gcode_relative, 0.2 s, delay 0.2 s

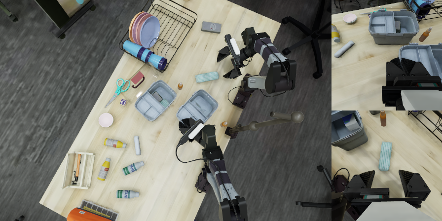R 177 -284 79, 47 48 -74, 71 -70 0, 83. L 241 81 92, 82 -27 -51, -32 -95 -1, 4. Camera 239 257 1244, 9 -16 -98, -90 -45 -1

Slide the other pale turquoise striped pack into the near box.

T1 G91 G1 X7.8 Y0.7 Z-15.8 A-0.5 B-0.5 C-4.6 S82.8
T2 G91 G1 X0.0 Y0.0 Z0.0 A0.0 B0.0 C0.0 S0.0
